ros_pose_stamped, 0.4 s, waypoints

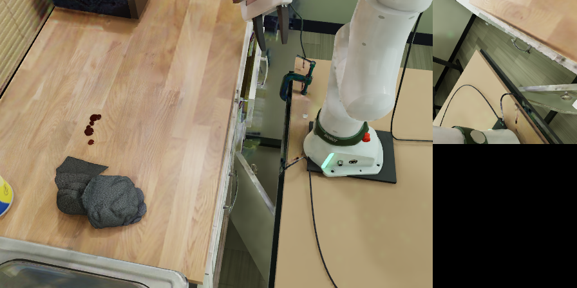R 199 -189 84, -27 75 -60, 53 -40 -75, 87. Camera 220 649 852, 9 -53 -84, -99 -16 0
pose: {position: {x: 0.1989, y: -0.1893, z: 0.0839}, orientation: {x: -0.837, y: -0.314, z: -0.006, w: 0.447}}
gripper: {position: 0.0875}

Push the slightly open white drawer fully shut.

pose: {position: {x: 0.1741, y: -0.2768, z: 0.0433}, orientation: {x: -0.870, y: -0.104, z: -0.125, w: 0.466}}
gripper: {position: 0.0880}
